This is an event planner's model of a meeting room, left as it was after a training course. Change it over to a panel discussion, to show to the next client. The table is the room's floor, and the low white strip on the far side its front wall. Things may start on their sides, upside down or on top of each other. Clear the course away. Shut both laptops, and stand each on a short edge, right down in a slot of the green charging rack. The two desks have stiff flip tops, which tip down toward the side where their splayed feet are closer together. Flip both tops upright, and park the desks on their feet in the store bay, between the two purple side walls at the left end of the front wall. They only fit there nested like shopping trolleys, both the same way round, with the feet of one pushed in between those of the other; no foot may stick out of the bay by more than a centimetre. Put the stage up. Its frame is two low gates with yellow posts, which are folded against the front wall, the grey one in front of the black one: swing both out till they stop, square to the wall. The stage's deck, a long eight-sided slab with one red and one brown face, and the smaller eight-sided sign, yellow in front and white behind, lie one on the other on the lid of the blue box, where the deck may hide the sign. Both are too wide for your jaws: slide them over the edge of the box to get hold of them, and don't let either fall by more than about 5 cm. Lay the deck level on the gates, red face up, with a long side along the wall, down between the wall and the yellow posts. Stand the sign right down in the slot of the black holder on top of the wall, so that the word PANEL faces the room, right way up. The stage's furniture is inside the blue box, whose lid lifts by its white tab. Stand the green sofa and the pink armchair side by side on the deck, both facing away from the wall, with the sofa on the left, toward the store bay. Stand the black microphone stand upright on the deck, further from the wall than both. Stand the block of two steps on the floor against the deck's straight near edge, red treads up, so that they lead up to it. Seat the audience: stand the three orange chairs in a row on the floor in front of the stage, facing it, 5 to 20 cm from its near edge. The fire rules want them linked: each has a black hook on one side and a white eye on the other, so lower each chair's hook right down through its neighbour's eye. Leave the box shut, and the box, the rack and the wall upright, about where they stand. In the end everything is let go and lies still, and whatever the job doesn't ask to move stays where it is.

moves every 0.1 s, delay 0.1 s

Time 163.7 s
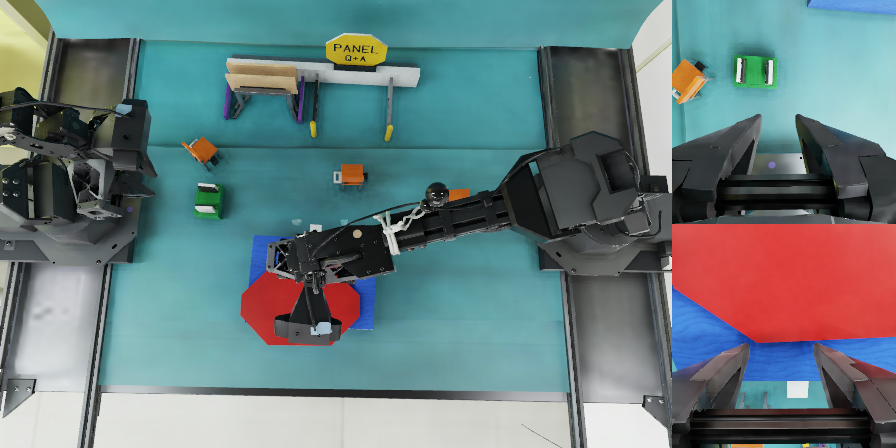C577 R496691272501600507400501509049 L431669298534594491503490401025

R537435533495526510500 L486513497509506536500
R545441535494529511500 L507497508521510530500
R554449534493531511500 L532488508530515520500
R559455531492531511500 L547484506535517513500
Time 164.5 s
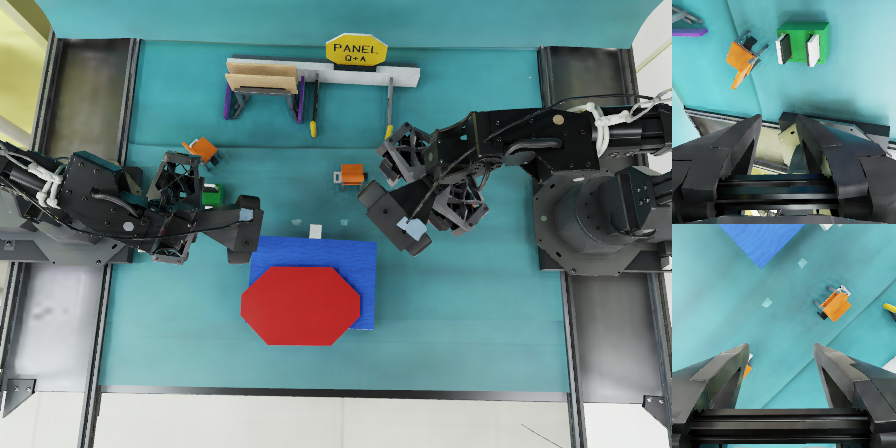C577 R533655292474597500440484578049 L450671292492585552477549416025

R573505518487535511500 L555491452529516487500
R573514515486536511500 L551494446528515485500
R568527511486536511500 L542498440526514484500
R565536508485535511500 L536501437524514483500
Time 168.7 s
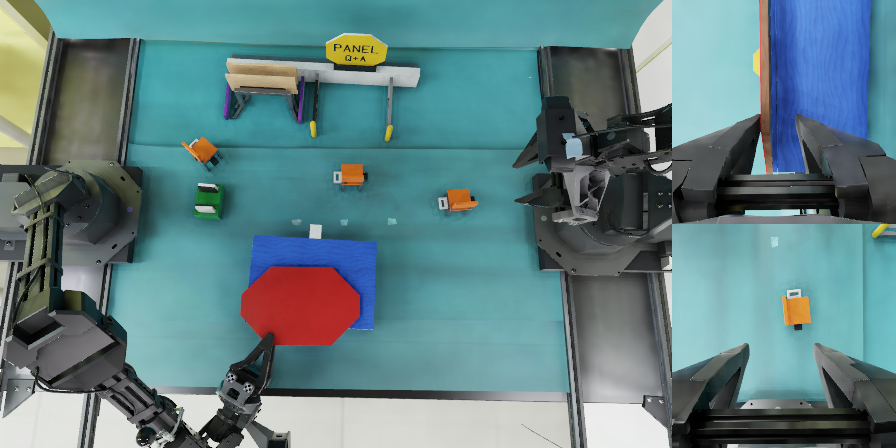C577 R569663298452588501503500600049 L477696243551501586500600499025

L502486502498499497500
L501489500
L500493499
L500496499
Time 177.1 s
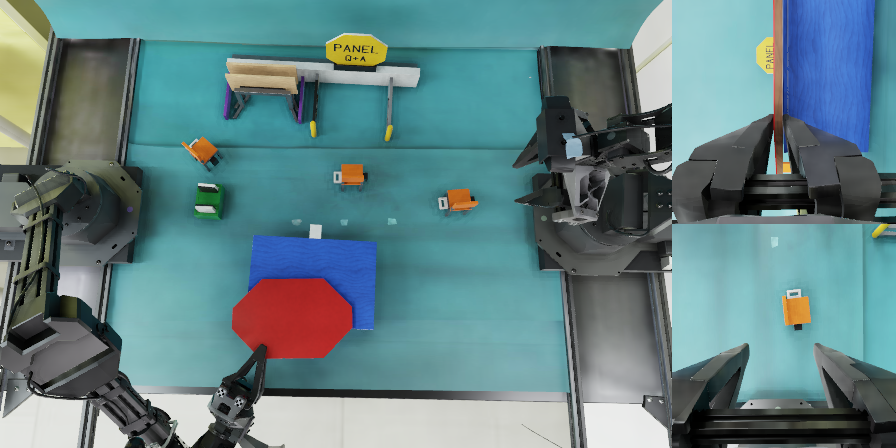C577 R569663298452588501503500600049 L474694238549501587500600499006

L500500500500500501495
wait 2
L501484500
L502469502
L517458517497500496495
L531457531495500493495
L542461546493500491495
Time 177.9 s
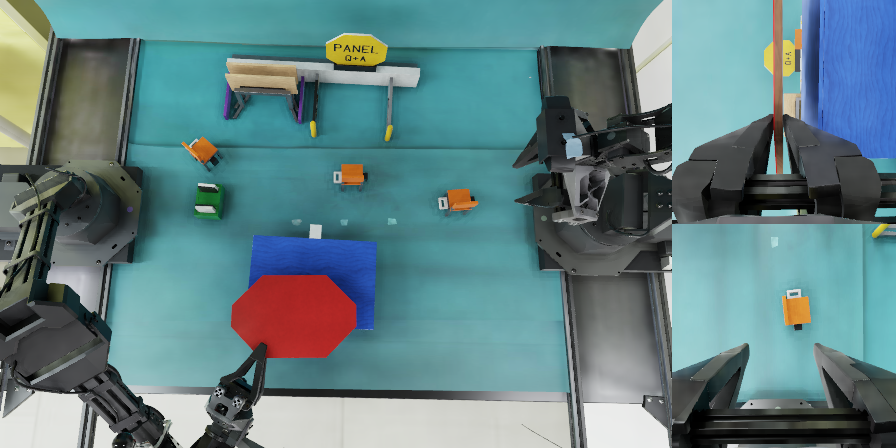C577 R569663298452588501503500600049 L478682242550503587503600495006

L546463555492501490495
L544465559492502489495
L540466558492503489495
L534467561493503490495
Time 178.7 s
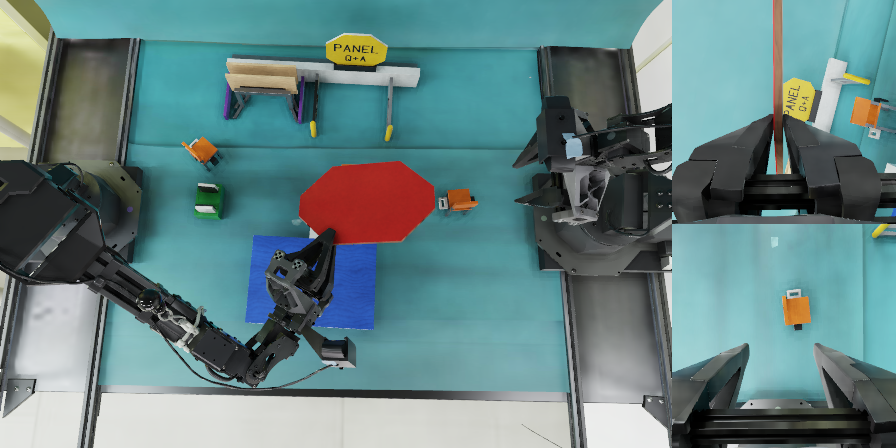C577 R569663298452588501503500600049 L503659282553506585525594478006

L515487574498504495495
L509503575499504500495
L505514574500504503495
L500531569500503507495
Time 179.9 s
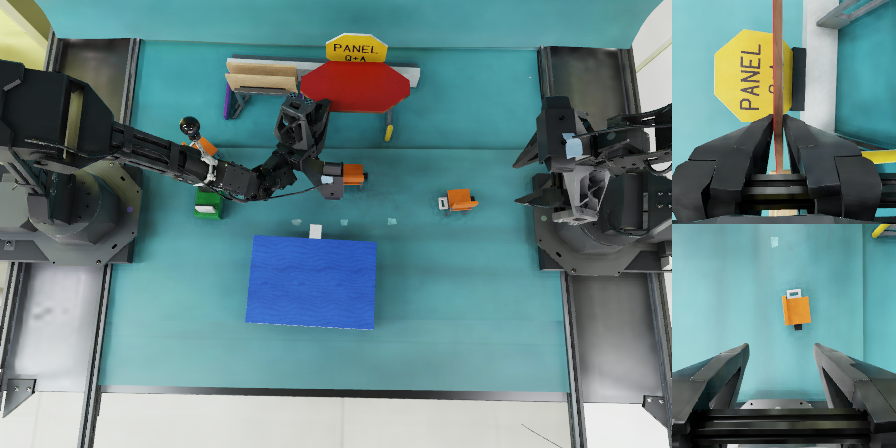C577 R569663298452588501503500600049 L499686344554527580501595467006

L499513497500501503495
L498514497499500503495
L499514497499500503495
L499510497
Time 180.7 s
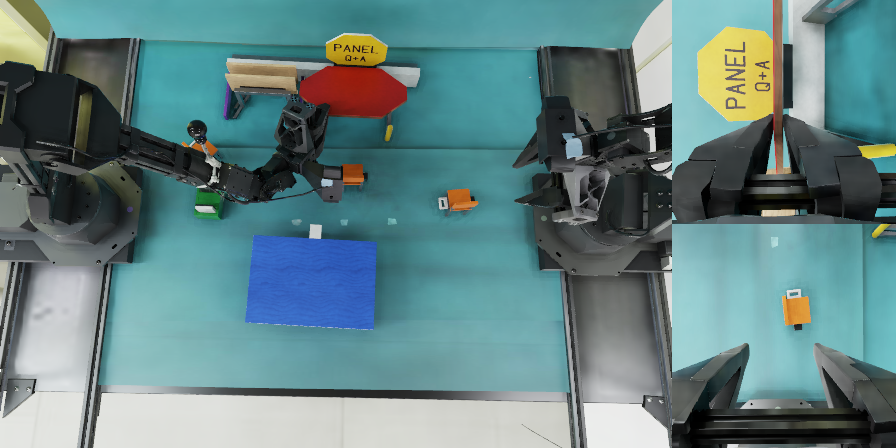C577 R569663298452588501503500600049 L499690343554529579498594467006

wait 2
L502500501
L504500500
L503507501
L502512501500500501495
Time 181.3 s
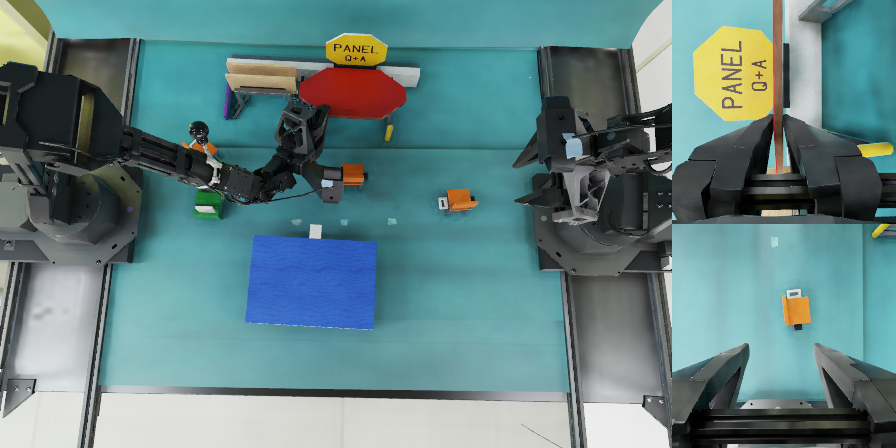C577 R569663298452588501503500600049 L499691343553530579497594467006

L502509501
L504506501
L504506501
L504505502
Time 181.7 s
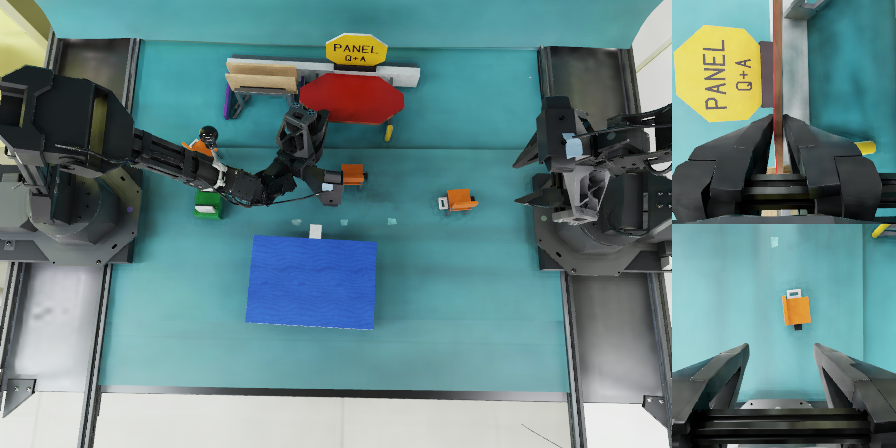C577 R569663298452588501503500600049 L499696343553531579495594466006

L504504503
L505503505
L504504505
L504504505
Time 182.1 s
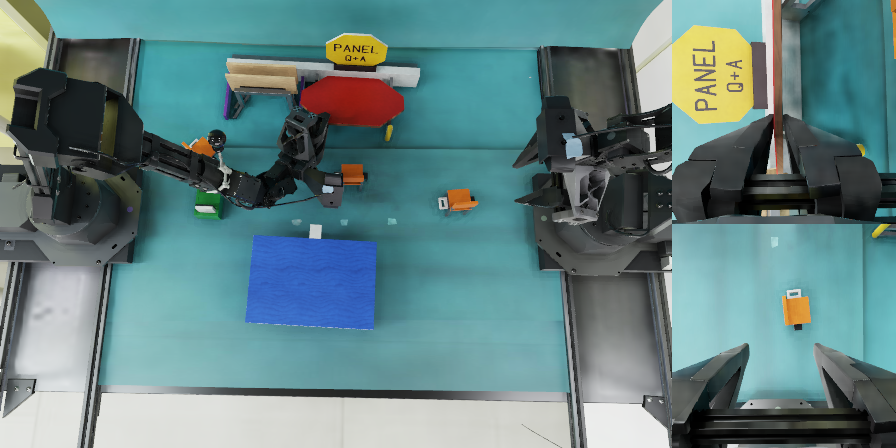C577 R569663298452588501503500600049 L499698343554530579496594467006

L502501505
L501499505
L501498505
L502498504
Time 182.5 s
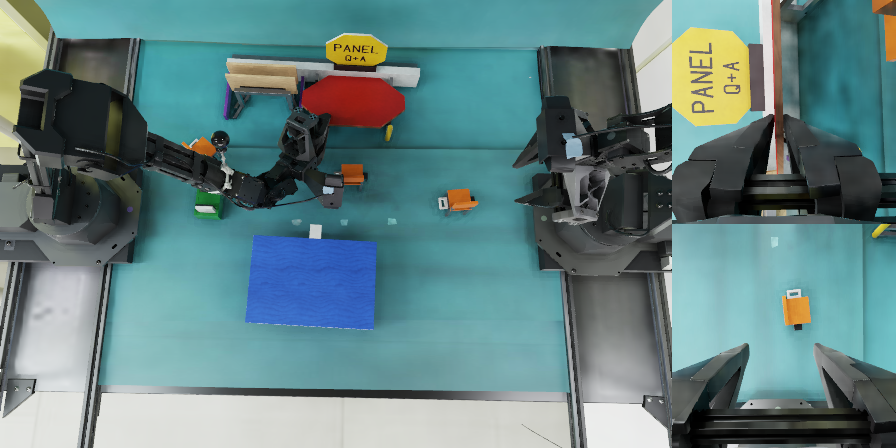C577 R569663298452588501503500600049 L500699343554530579496594467006

L501498504
L501498505
L501498505
L501498504
L501498503
L500498503
L500499503
L500499502
hold
hold
L499499502
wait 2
L500499501500499499515
L499499502500499499515
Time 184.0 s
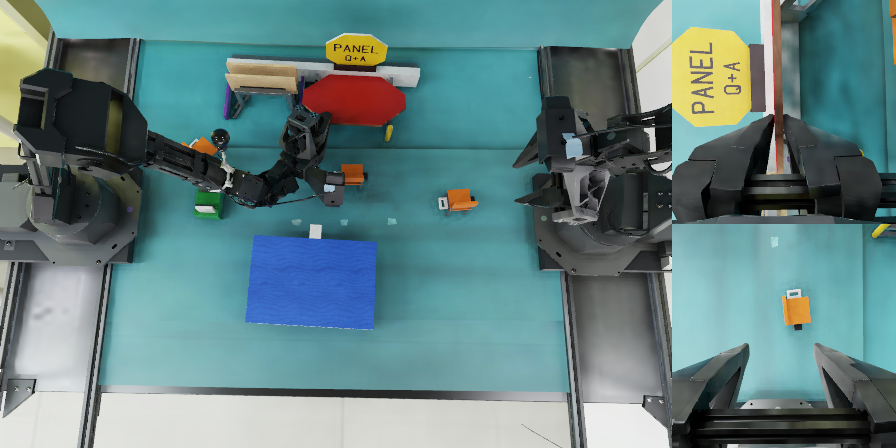C577 R569663298452588501503500600049 L500698344554529579497594467008

L500501500500500499511
L502502495
L502501494
L502502494
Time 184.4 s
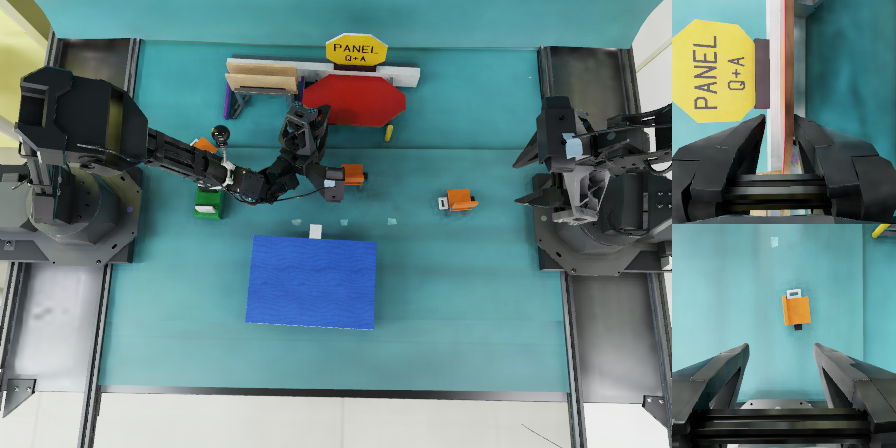C577 R569663298452588501503500600049 L500698345553529580499594467019

L501502496
L501502496500501501540
L500501498500500501540
L499501501500500501534
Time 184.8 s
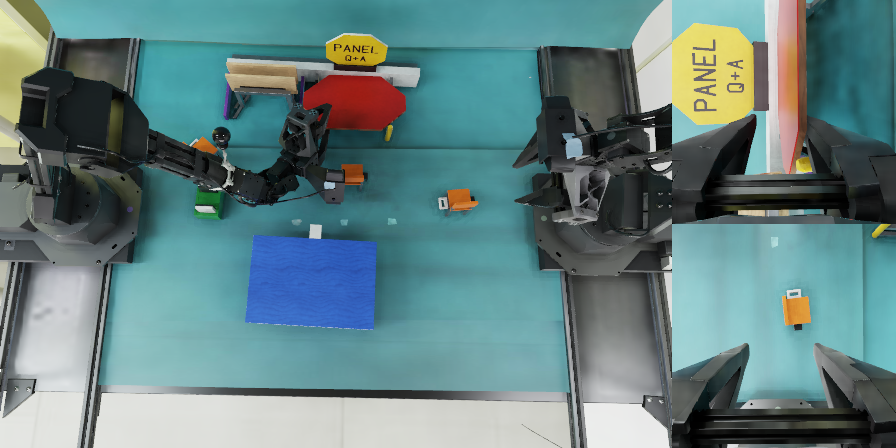C577 R569663298452588501503500600049 L500698344553529580498594467052

L500500501500500501515
L500500501500500501505
L500500502
L499500502
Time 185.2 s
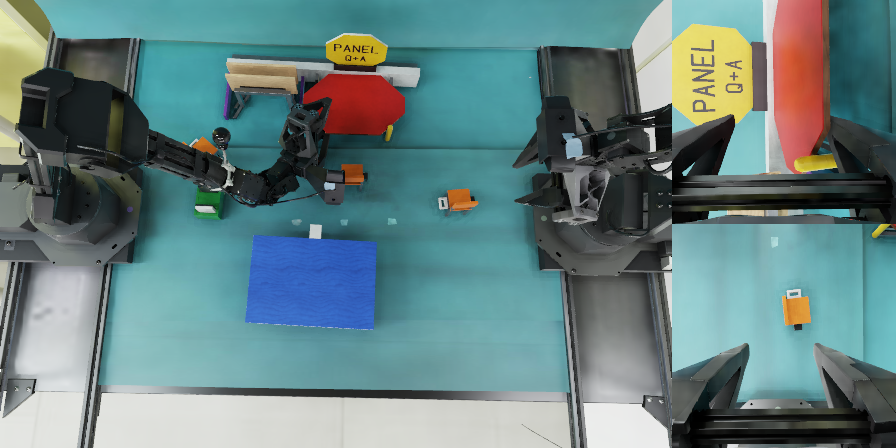C577 R569663298452588501503500600049 L500698344553529579497594467067

hold
L495499493
L490499485
L484494477
L481488472
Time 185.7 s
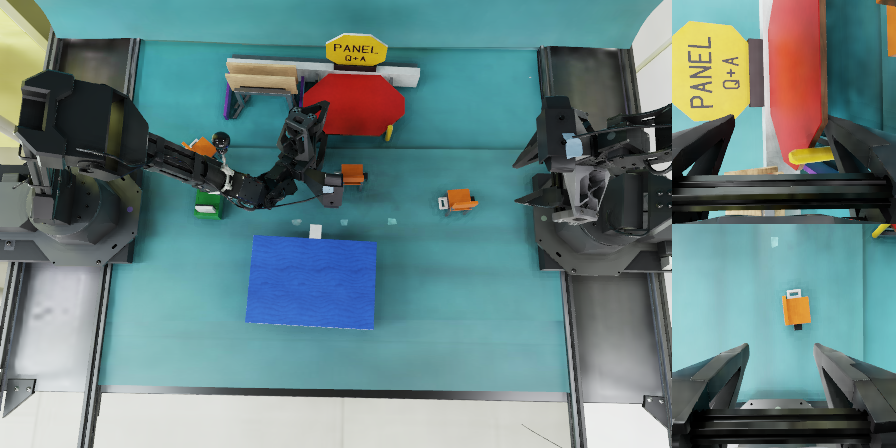C577 R569663298452588501503500600049 L497699341553530580496594467067

L493487477495507505477
L506492482491514513477
L518491486488523517487
L525489487488528518500
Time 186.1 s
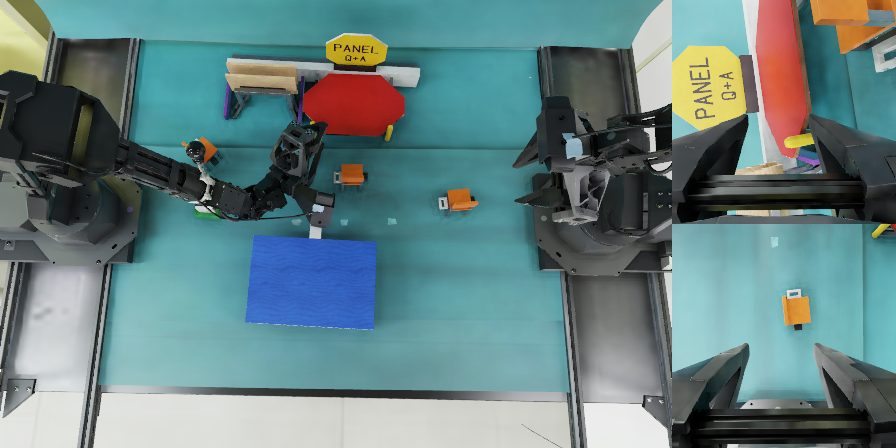C577 R569663298452588501503500600049 L498697332559541570481591463045

L528479484491533514500
L529471480493535510500
L524467475496537506500
L521465474497538503500
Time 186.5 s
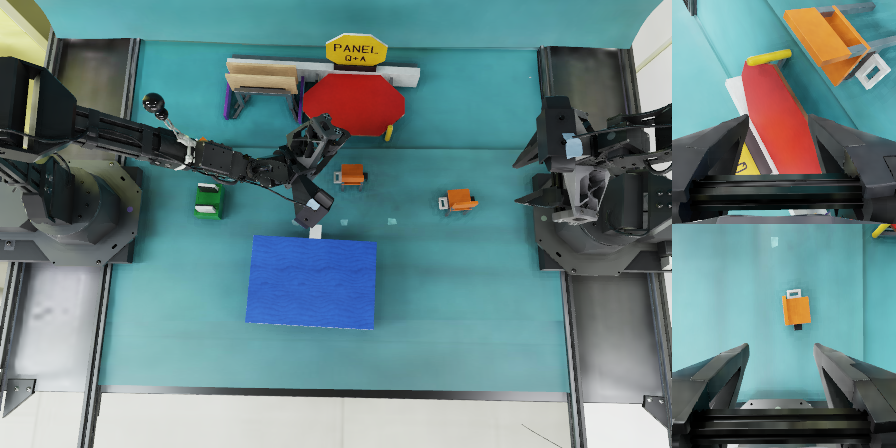C577 R569663298452588501503500600049 L507691324572560534446580473045

L514466473500539501500
L509469473502540500500
L504472473502539498500
L501475473500538496500
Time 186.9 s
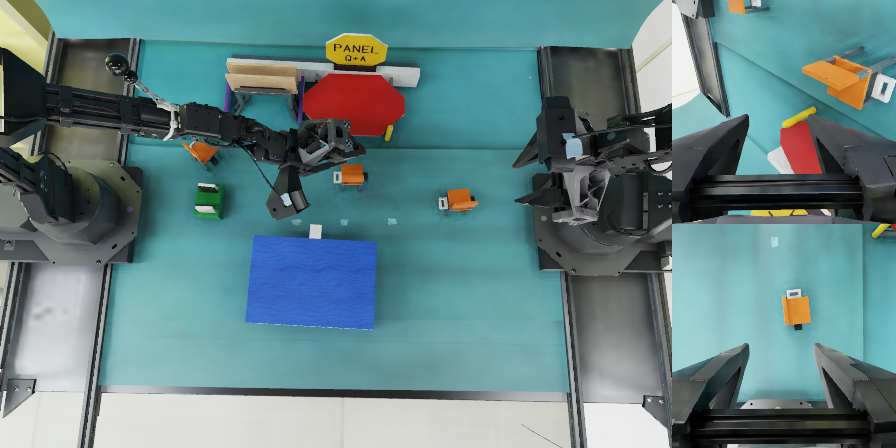C577 R569663298452588501503500600049 L511683314577563497437577507045

L496482473500538495500
L492488473499539495500
L486499475496538495500
L482507477494538495500
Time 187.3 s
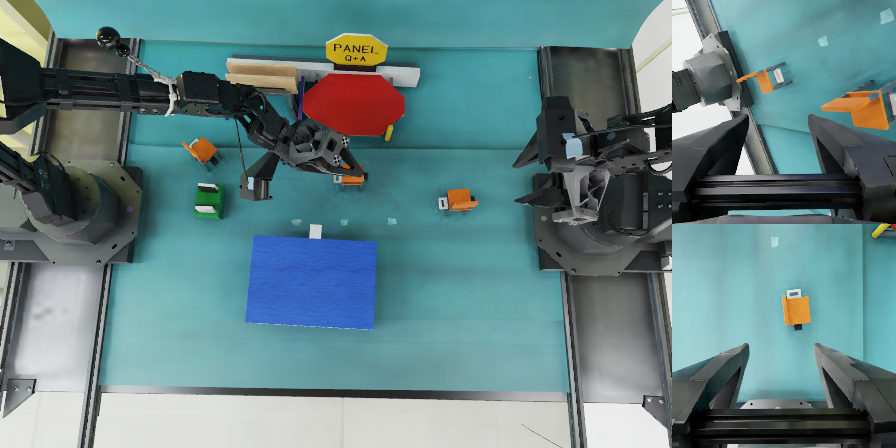C577 R569663298452588501503500600049 L507680304570560461452580537045

L475516478490538494500
L471521481486537493500
L465526484479533493500
L462529487474530493500
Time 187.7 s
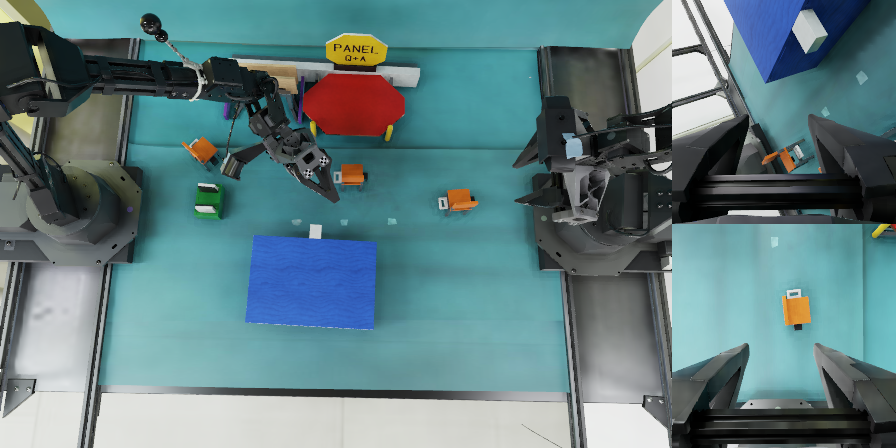C577 R569663298452588501503500600049 L497688296546548425479588543045

L475518494481518496500
L489505498490507498500
L498498500496501499500
L500498500
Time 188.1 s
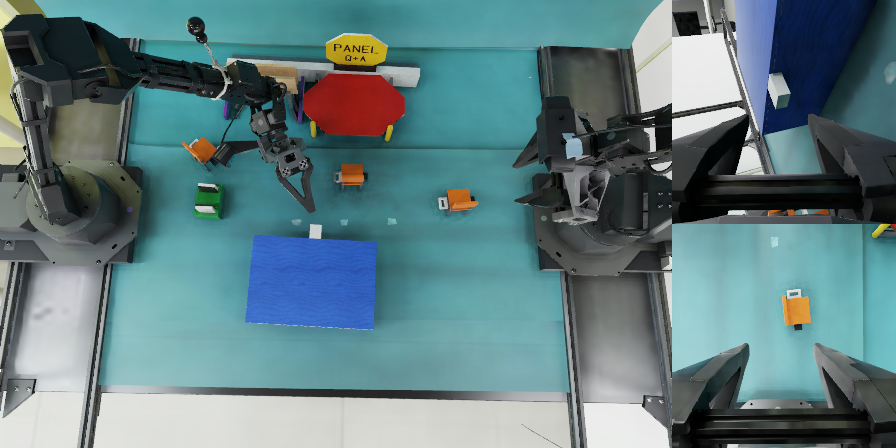C577 R569663298452588501503500600049 L490693294534535413488594533045

L500497500
L501497501
L500498501
hold
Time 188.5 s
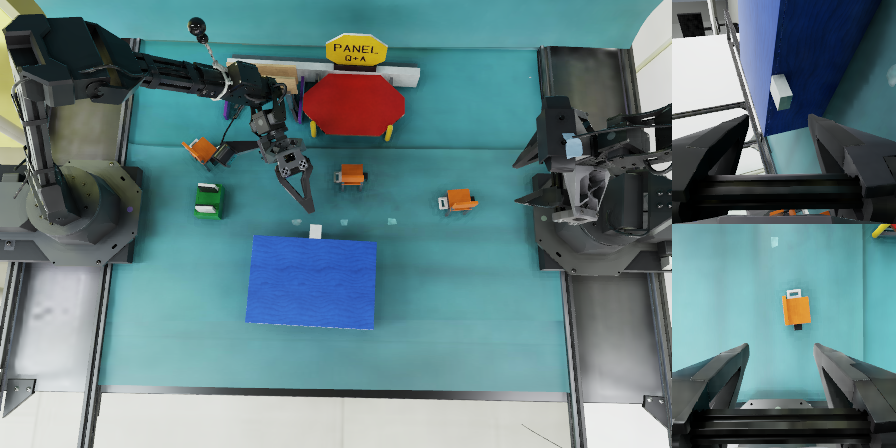C577 R569663298452588501503500600049 L490693294534533412488594531045

hold
hold
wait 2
L502505493501500501500
L505509486501500502500
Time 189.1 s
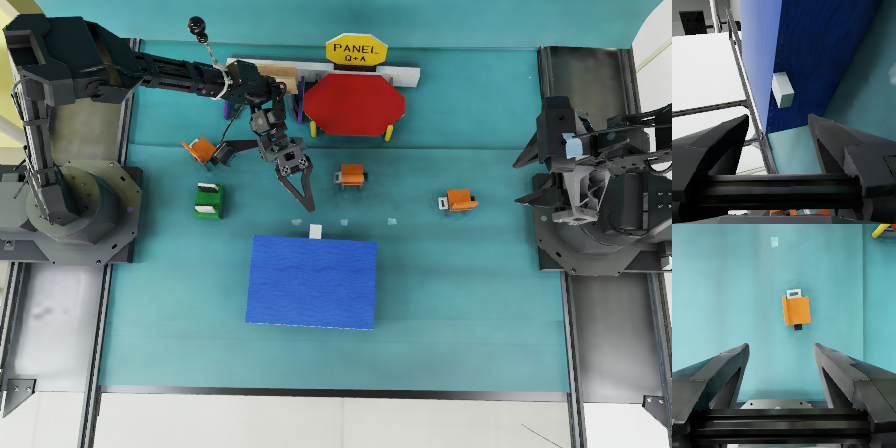C577 R569663298452588501503500600049 L491693295535533412487594530045

L507511479
L507511474
L506509476
L505508479
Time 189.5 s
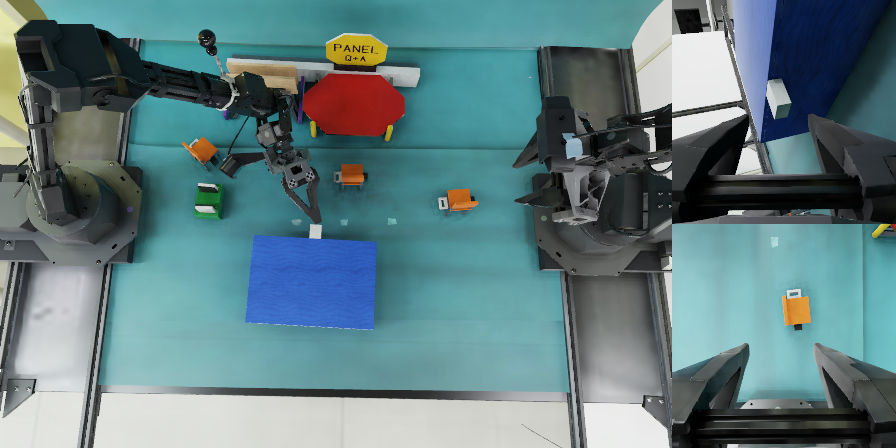C577 R569663298452588501503500600049 L494696288535534413487594531045

L502506486500501501483
L499504491500501501483
L498502495500501501490
L498503496
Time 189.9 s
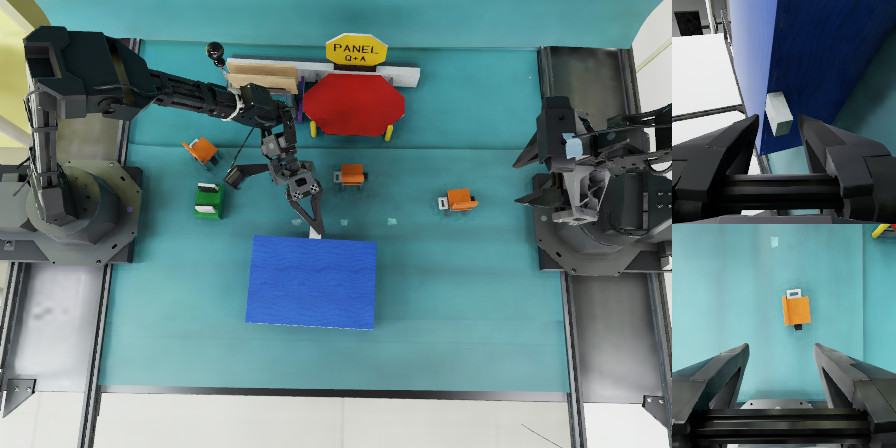C577 R569663298452588501503500600049 L495697286535534413487594531028

L498503496
L499502497
L498501498
L499487497506501498500
L499474497511501496500
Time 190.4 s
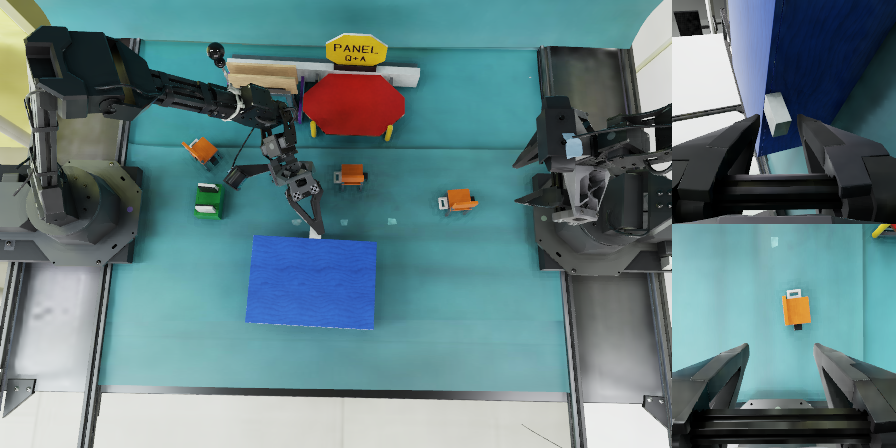C577 R569663298452588501503500600049 L494697285534536413487593533028

L500461495514501494494
L500457493515501493494
L499458488516502493494
L499459485516502493500
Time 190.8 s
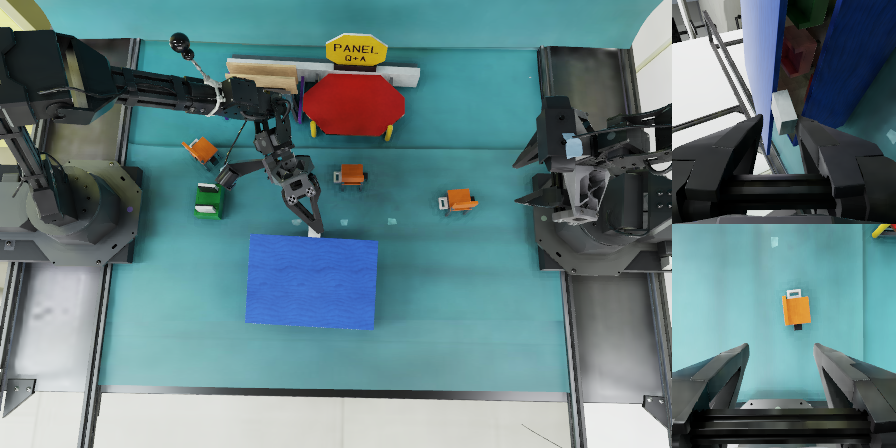C577 R569663298452588501503500600049 L495684284536548420493587549022

L499460481515503493500
L498462479515503493500
L500463477516504493500
L501463475516504493500
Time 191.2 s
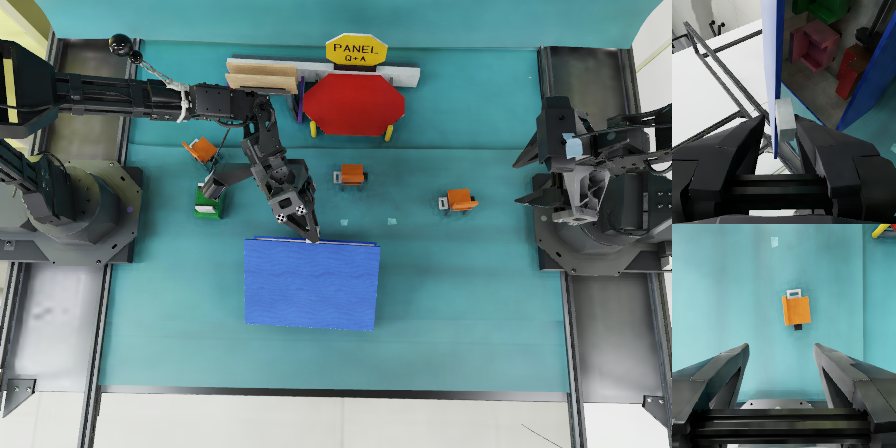C577 R569663298452588501503500600049 L493673277536560429500576564020

L502465472516505493500
L503466470516505492500
L503469467516505493505
L503470466516505493506
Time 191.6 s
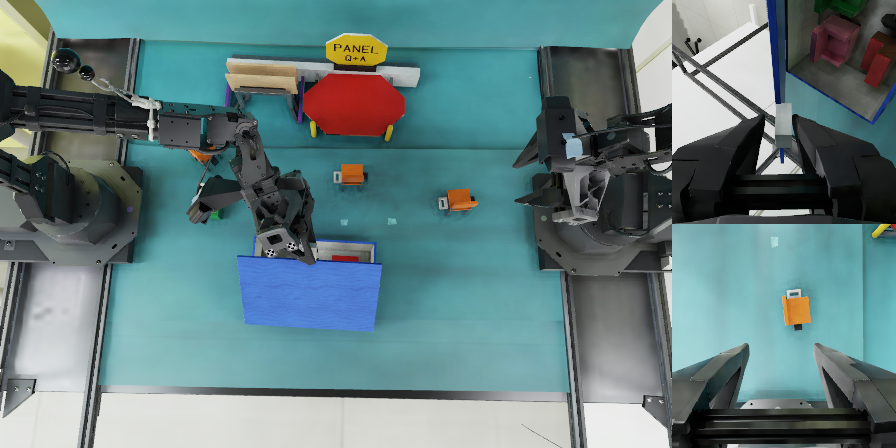C577 R569663298452588501503500600049 L493665267535571439507563578022

L502473464515506493507
L502475464515506493500
L502479462516507494500
L503482464514506494500
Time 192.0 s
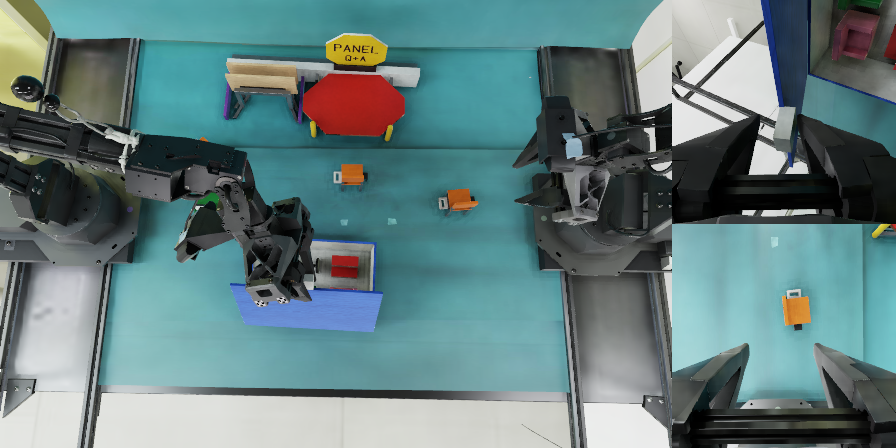C577 R569663298452588501503500600049 L492659254534580451515547587028

L503487475510505495500
L504492480508503496500
L505495483508502497500
L504495481508503498500
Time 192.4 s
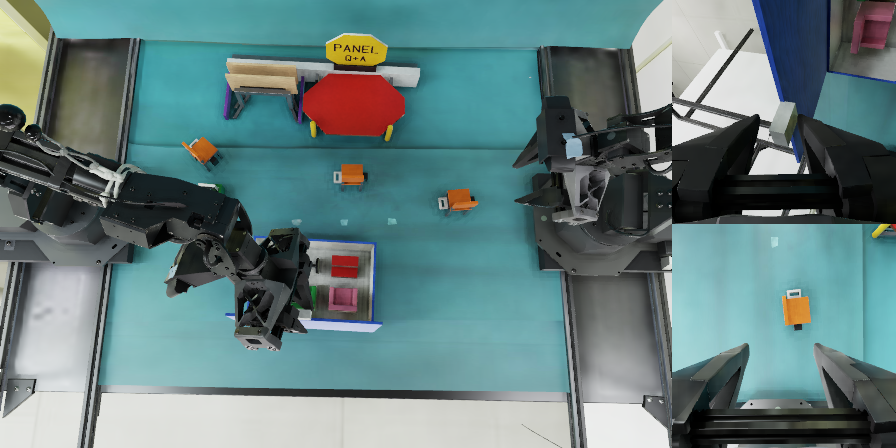C577 R569663298452588501503500600049 L492657246535585459520536591028

L503496485505503498500
L504495488504502498500
L505496491504501498500
L505495490503501498500
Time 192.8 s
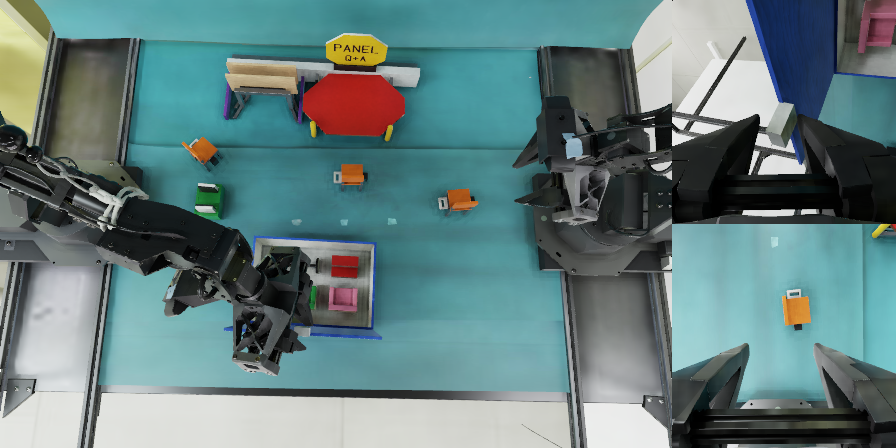C577 R569663298452588501503500600049 L491658242533587464522530593028

L503495489503502497500
L504495490503501497500
L504495490503501498500
L504496491
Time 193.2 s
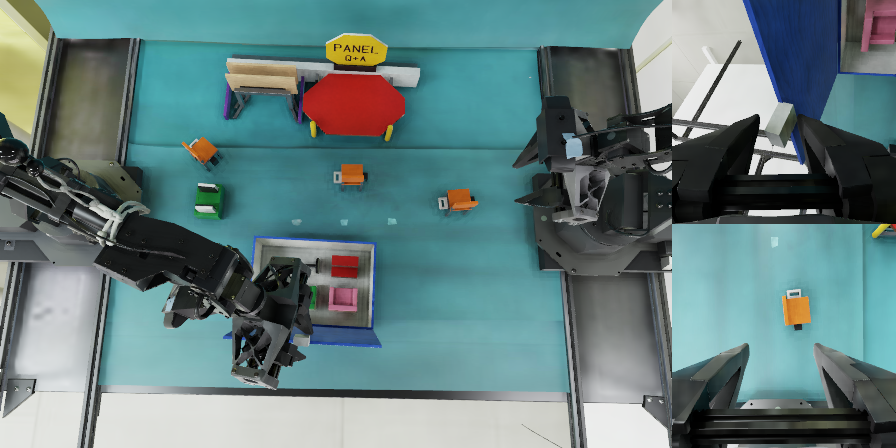C577 R569663298452588501503500600049 L491658239533588467524526594028

L505494495
L505493497
L505494498
L504495498
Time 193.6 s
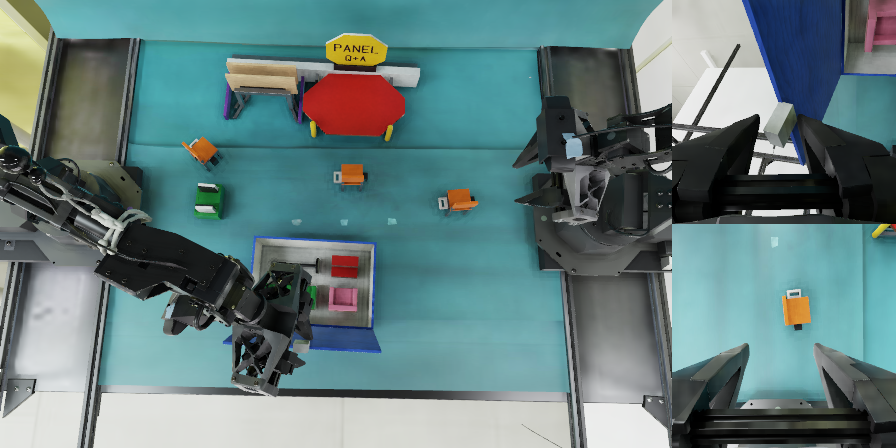C577 R569663298452588501503500600049 L491658238533589468524525594028

L505494499
L504495498
L502498498
L501498499
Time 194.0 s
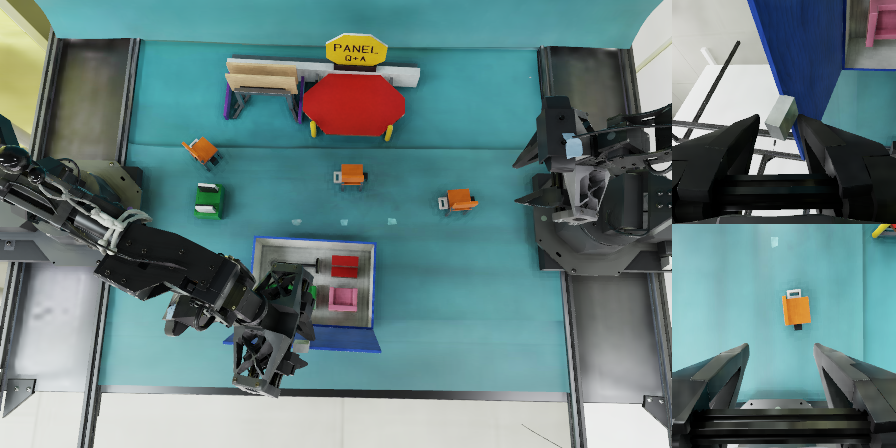C577 R569663298452588501503500600049 L492657237534588468525525594028

L500498499
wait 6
L501499501501500499516
L500500501500500500516
L500500500500500500509
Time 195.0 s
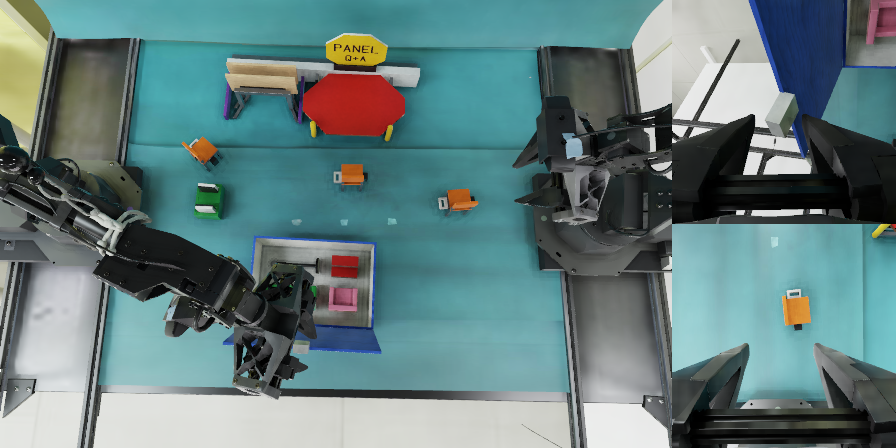C577 R569663298452588501503500600049 L492657237535588468525524594043

hold
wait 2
L493487504
L487474508499501500500
L472461499491502502500
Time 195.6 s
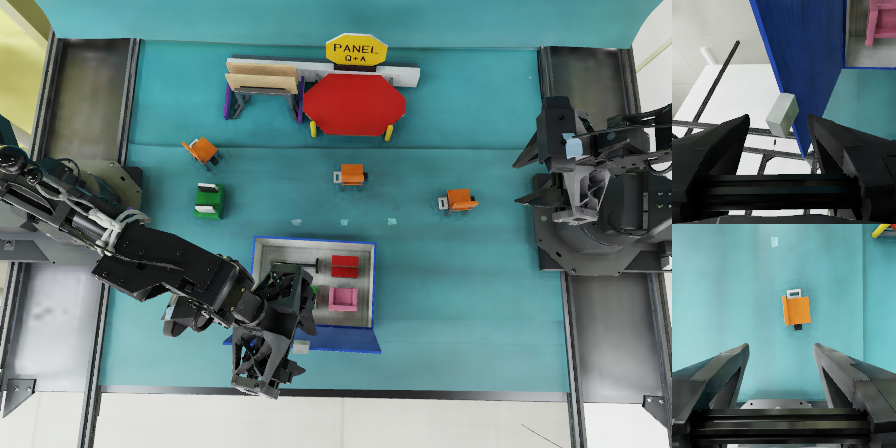C577 R569663298452588501503500600049 L491656238534589468525525594044

L459453487482504503500
L459447474471503501500
L463444467464501500500
L478437470459496497500
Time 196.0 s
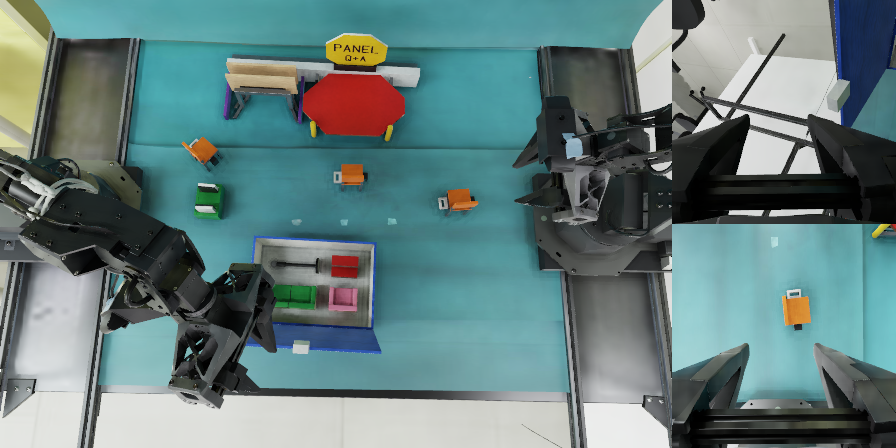C577 R569663298452588501503500600049 L477635229531575441528552581044

L488434476458492496500
L500432491459487495500
L506431501459484496500
L513433517460480497500
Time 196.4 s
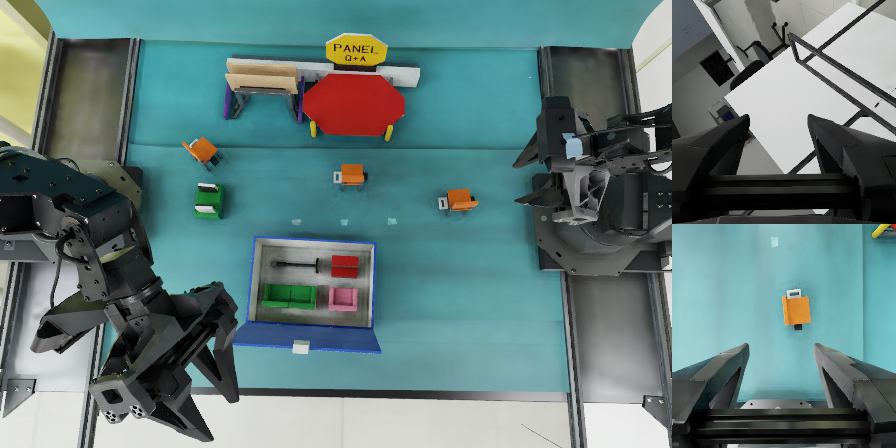C577 R569663298452588501503500600049 L475610223544535417526583549044

L517438527461478499500
L521447541463475502500
L522455550464473504500
L523468560465472507500
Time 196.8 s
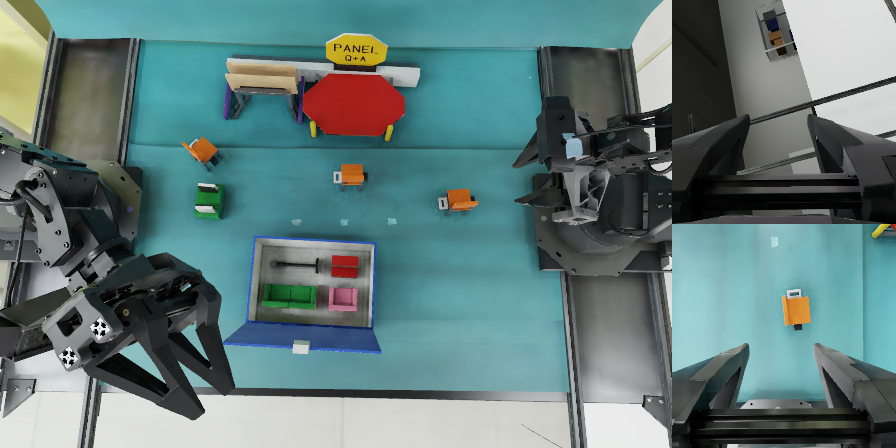C577 R569663298452588501503500600049 L480587234567497426519597513044

L522477567466471509500
L520493573468470512500
L517504577469470514500
L512520578471471518500
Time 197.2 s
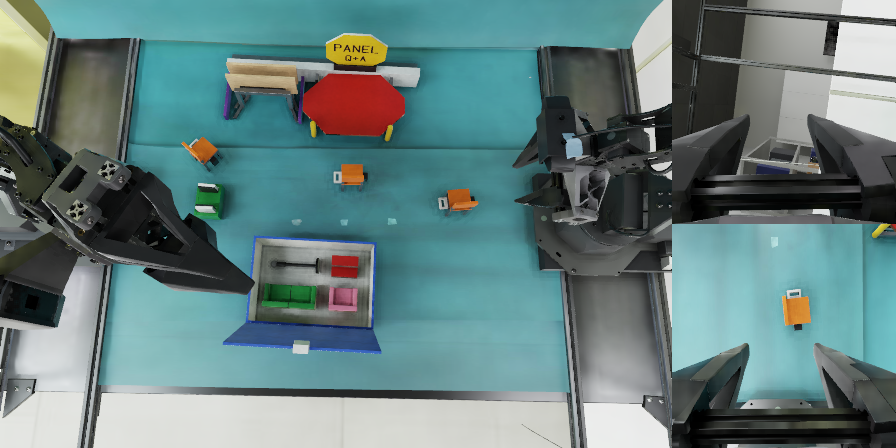C577 R569663298452588501503500600049 L485579255587481454511598482044

L508531578471471520500
L500544573472473523500
L495553569473474524500
L488564561474476526500
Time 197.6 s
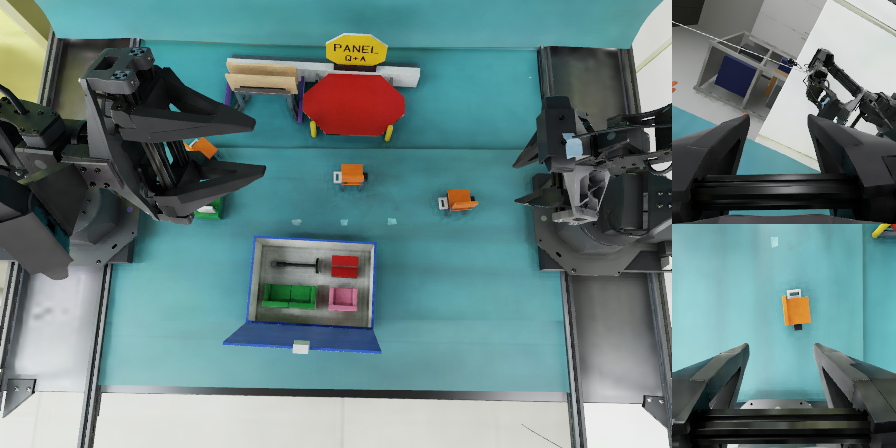C577 R569663298452588501503500600049 L486588285600495496502585448044

L483569554475478527500
L475573544476480528500
L471576537477482528500
L465576527477484528500
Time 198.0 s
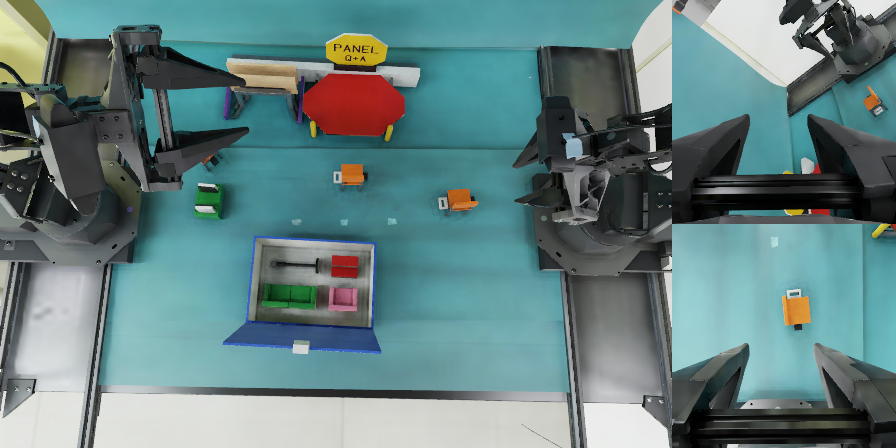C577 R569663298452588501503500600049 L477610302594528517495564423044

L461578521478485529500
L456577512478487529500
L453575505478489528500
L451572497477490527500
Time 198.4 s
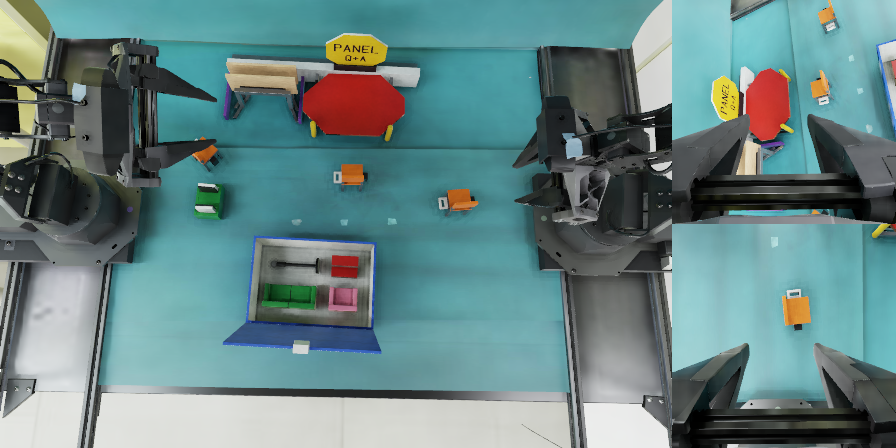C577 R569663298452588501503500600049 L461634307577562518492537407044

L449569492477491527500
L447567485476492526500
L445564481475493526500
L464544486484496517500
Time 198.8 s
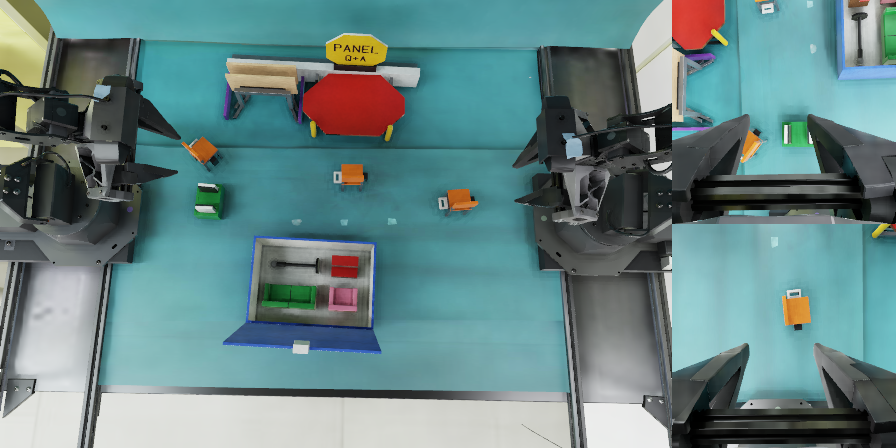C577 R569663298452588501503500600049 L442654302554584503496506400044

L484525494492498510500
L496513499498500505500
L499510500500500504500
L500510502500500504500
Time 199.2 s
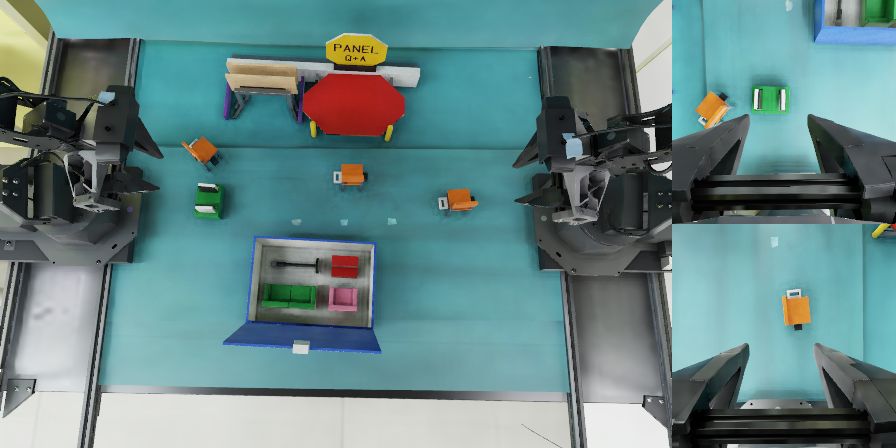C577 R569663298452588501503500600049 L438658300549587498498499400044

L500510501500501503500
L500508501
L500504502
L501502501
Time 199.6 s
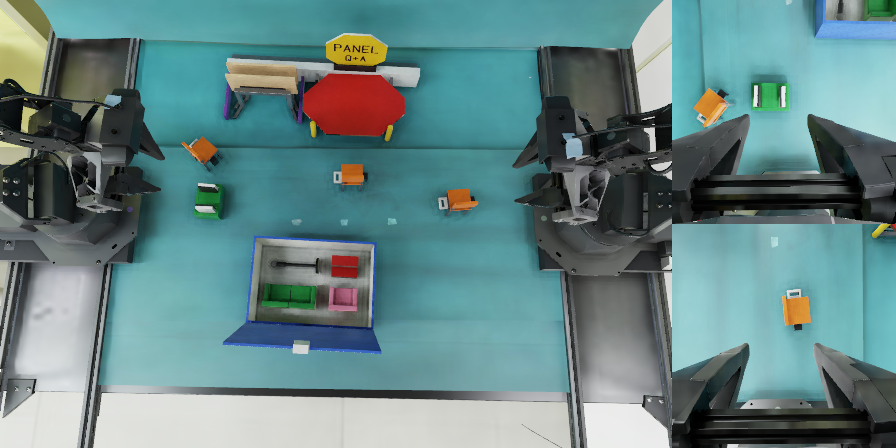C577 R569663298452588501503500600049 L438660301547588498497499400044

hold
hold
hold
hold
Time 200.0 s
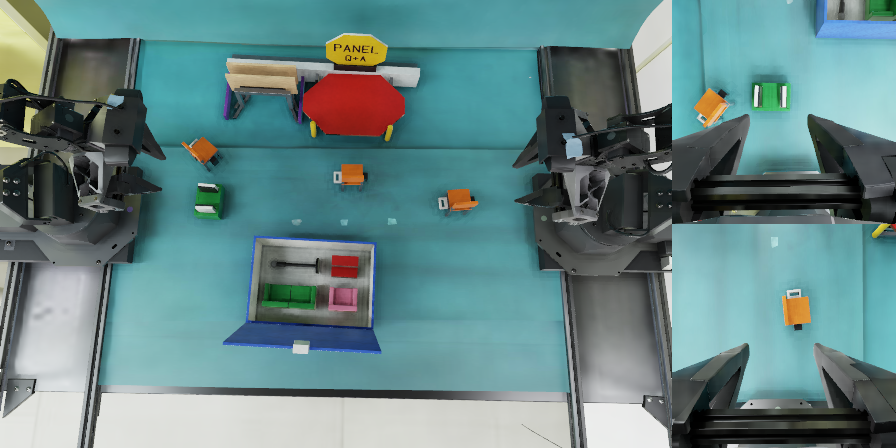C577 R569663298452588501503500600049 L438660301547588498497499400044

L517497495493488505484
L534494491486477509484
L549493483483472511490
L554494480484470512500
